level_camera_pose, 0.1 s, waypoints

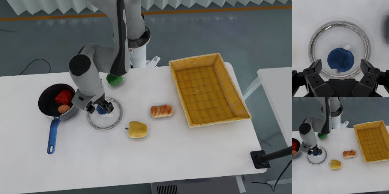R -208 805 365, 0 100 1, -85 -1 52, 78. Camera 882, 0 89 46, 100 0 0
R448701341500600501415499552078

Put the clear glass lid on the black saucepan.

R448704341500600501414499551078
